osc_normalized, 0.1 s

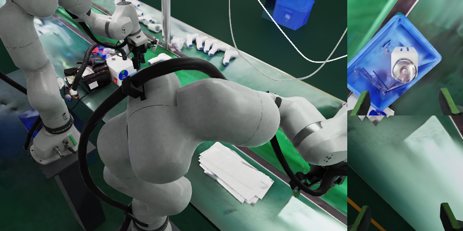R 359 -637 262, -1 0 -100, 80 -60 -1, 86. L 490 312 175, 10 -13 -99, -78 -62 0, 85. Camera -255 -660 1040, 50 50 -71, 71 -71 1

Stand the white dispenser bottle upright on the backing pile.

[-0.003, 0.004, -0.001, 0.000, 0.000, 0.000, -1.00, 0.005, -0.004, -0.032, 0.000, 0.000, 0.000, -1.00]
